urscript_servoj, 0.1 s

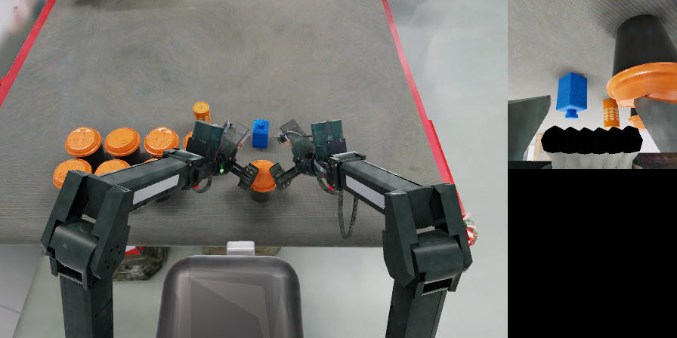R joints 12 115 75 -6 -18 -19, 489 -87 107, 53 45 -72, -63 77 1, 87. L joints -24 119 77 -5 10 13, 485 36 107, 55 -42 -72, 60 80 -1, 87. Camera -17 -1 842, 55 0 -84, 2 -100 2
servoj([0.2036, 2.0064, 1.3047, -0.1027, -0.3169, -0.3366]) # right
rq_move(2) # right
servoj([-0.4204, 2.0699, 1.3439, -0.0886, 0.1738, 0.2207]) # left
rq_move(2) # left

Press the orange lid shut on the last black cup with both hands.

servoj([0.2023, 1.9679, 1.3277, -0.1467, -0.3125, -0.3226]) # right
rq_move(0) # right
servoj([-0.4297, 2.0398, 1.3443, -0.0737, 0.1457, 0.1932]) # left
rq_move(0) # left
